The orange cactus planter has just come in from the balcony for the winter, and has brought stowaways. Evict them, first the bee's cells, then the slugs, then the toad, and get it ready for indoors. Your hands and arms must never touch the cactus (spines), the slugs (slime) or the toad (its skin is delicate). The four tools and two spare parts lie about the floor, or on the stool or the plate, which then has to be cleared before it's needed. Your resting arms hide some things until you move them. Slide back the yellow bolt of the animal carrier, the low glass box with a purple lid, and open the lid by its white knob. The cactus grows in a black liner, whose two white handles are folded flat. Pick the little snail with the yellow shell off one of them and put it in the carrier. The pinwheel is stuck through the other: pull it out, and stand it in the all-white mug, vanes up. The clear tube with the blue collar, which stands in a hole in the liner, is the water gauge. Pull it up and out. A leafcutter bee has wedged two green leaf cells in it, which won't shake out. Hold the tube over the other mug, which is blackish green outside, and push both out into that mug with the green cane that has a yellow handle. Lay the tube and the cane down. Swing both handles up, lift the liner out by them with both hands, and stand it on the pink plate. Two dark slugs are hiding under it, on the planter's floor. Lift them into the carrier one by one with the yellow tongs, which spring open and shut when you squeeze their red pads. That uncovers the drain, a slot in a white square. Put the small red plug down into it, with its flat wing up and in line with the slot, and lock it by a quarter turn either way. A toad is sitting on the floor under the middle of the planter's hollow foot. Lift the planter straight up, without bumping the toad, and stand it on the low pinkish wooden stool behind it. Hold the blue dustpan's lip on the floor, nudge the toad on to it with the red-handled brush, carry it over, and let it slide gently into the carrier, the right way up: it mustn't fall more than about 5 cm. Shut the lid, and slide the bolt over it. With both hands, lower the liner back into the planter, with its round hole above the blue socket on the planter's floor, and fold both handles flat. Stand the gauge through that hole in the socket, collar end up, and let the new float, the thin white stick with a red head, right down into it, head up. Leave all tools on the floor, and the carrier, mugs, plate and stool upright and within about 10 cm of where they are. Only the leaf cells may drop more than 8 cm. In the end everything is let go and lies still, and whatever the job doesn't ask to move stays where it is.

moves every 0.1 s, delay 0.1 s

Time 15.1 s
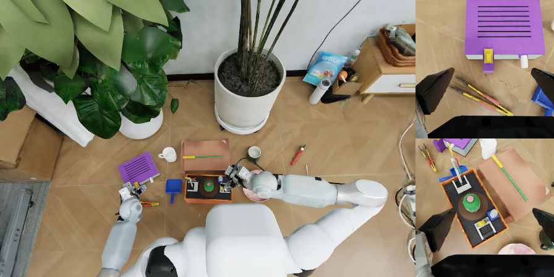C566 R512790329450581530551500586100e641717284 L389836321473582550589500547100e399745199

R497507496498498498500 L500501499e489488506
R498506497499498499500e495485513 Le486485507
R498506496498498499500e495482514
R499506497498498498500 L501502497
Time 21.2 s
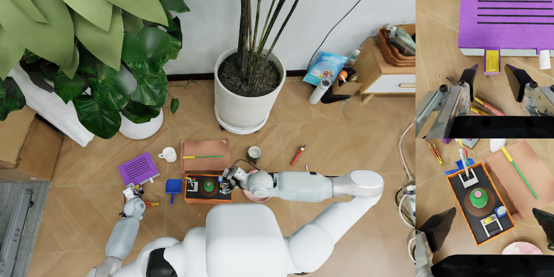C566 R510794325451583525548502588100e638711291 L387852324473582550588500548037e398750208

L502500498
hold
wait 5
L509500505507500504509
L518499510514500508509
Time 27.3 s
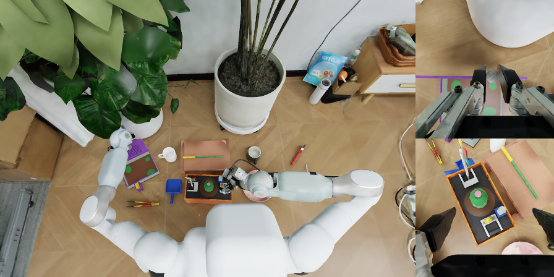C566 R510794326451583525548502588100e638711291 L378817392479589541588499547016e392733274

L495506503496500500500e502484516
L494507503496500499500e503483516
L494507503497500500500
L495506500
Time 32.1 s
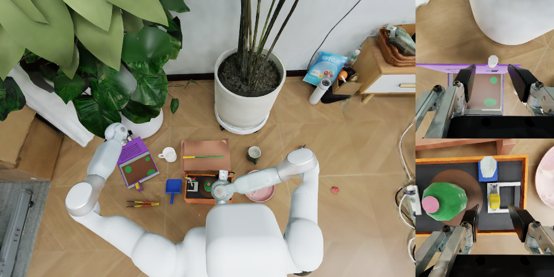C566 R515835325499597524600503493041e595727319 L378807390480591537588500547045e388709278

R503520504
R501510502
R501504500
R500501499500499500495
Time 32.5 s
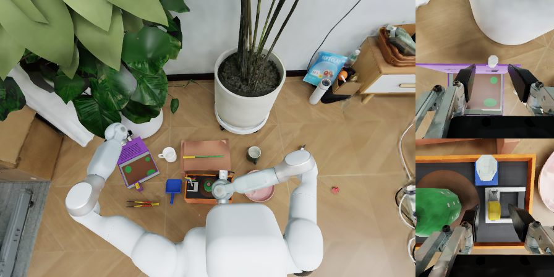C566 R516840327500597523600502493041e594729318 L378807390480591537588500547045e388709278

R500501499500499500495
R500500499500500500492
R500500499500500500492
R500500499500500500492
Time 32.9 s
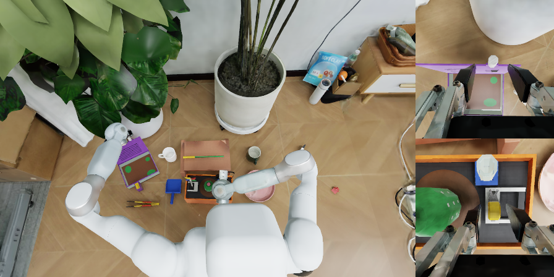C566 R516841327499597523600502494033e594729318 L378807390480591537588500547045e388709278

R500500499500500500492
R500500499500500500492
R500500499500500500492
R500500499500500500492
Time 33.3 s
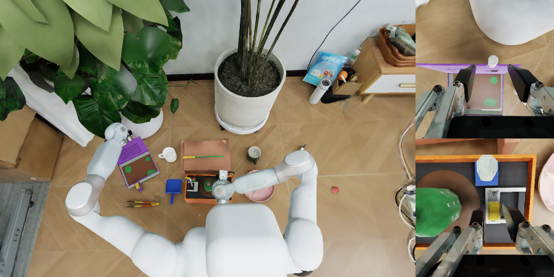C566 R515841327499597524600502494023e594730318 L378807390480591537588500547045e388709278

R500500499500500500492
R500500499500500500492
R500500500500500500492
R500500500500500500493
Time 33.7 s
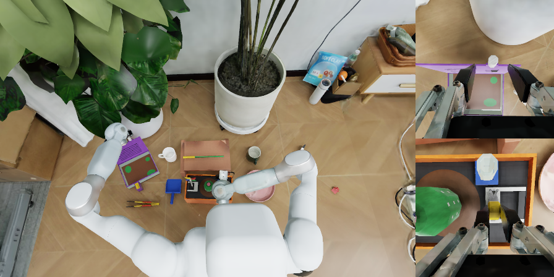C566 R515841326499597524600502494016e594730318 L378807390480591537588500547045e388709278

R500500500500500500495
R500500500500500500495
R500485500500500500506
R500470500
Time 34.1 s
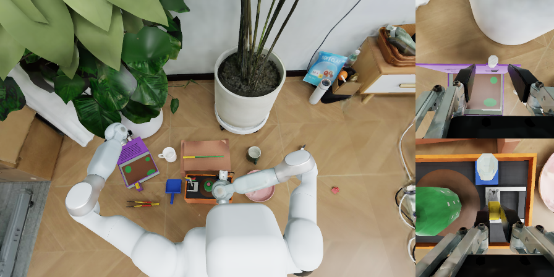C566 R516839326500597523600502494016e595728319 L378807390480591537588500547045e388709278

R498460503
R498460503
R498475502e502479505
R498490502e499487504
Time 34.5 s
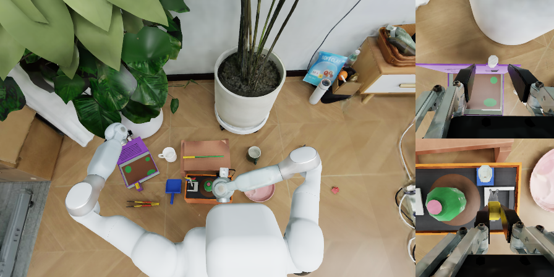C566 R516826326499597523600502493016e597722320 L378807390480591537588500547045e388709278

hold
hold
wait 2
R496490510500498500500 L513503494501501500494
R492481520500496500500 L526506487501503500494
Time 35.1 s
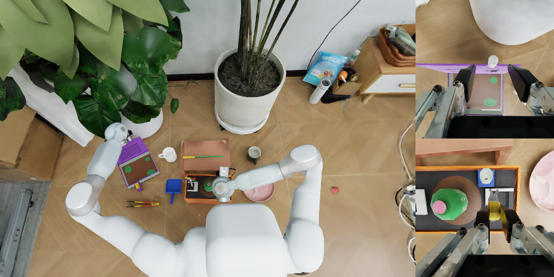C566 R515825326499597523600502495016e596719321 L379807390480590538588500547045e388709277

R489475530501496501500 L533509481500505500500
R488479533501496501500 L532510480500504500500
R488484535501496500500e494484505 L533509480501504500500
R488487535501497500500e492487505 L533509481501505500500
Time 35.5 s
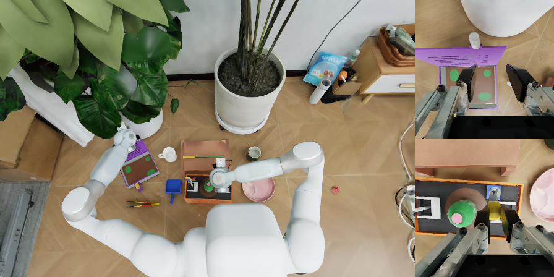C566 R510817337497597522600502502016e595714322 L392810384482590540591500542040e386710273

R488494537501496500500 L533509480500505500500
R488501537501496500500 L532509480500504500500
R489505536500497500500 L531509481500504500500
R490512533500497500500e491514501 L531510480501504501500
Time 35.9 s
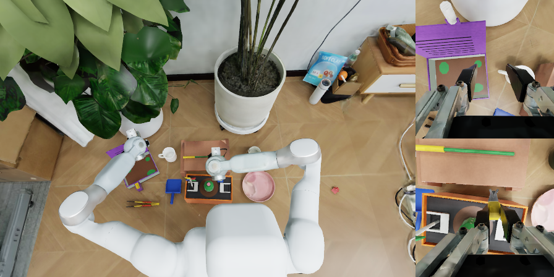C566 R505817350496597522600502509016e591713324 L405813377484589542593499537040e384710270

R491520531501497500500e490520499 L532509480501504501500
R492526525500497500500 L533510479500505500500
R493529521500497500500 L532509481500505500500
R496532520500497500500 L531509480500504500500
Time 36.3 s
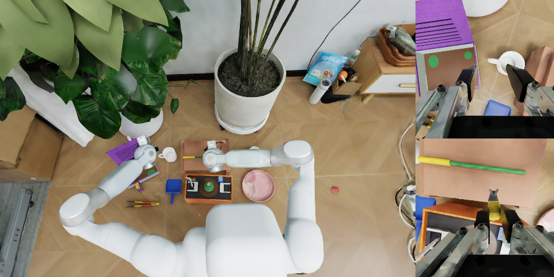C566 R500825361493597523599503515016e587719324 L418816370485588545595500531040e384711269

R498534516499496499500e490526496 L532509480500504500500
R500535513e492529493 L533509481501505500500
R498537507500500500500 L534509481501505500500
R499536505500499500500 L533509480500504500500
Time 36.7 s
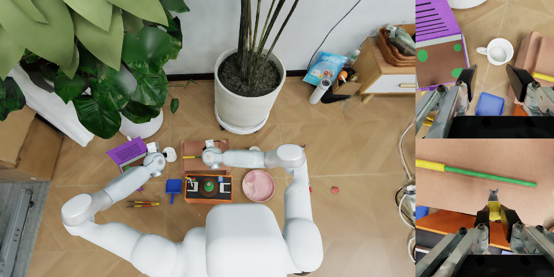C566 R498838366493597523598503520016e583727322 L430818364487587547596500526040e385713269

R502529503 L533509481500504500500e503514502
R504521502e498519493 L533509481501505500500e504515502
R502516501e499519492 L532508482501504500500
R501511499 L521505488
